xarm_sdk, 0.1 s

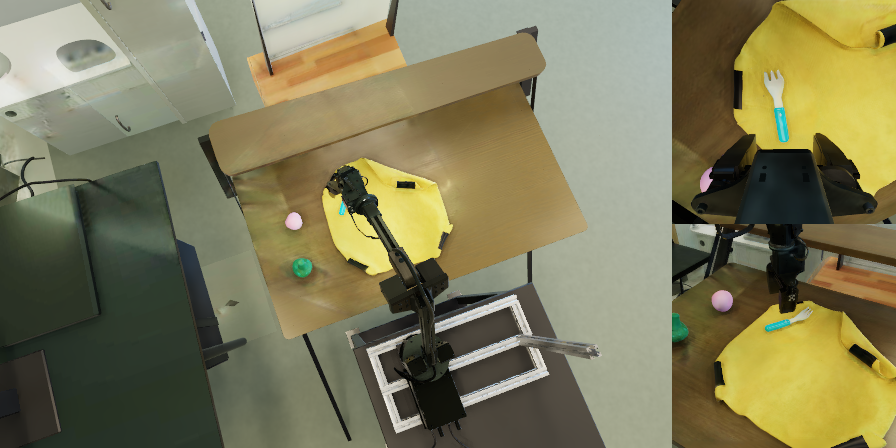R 396 36 74, 2 1 -100, -67 -74 -2, 56. Camera 160 145 1060, 18 -6 -98, -33 -94 0
arm.set_servo_cartesian([395.6, 35.9, 74.4, -178.7, -0.6, -42.1])
arm.set_gripper_position(850)

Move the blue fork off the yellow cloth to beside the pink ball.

arm.set_servo_cartesian([393.6, 40.4, 59.0, -179.5, -0.1, -38.6])
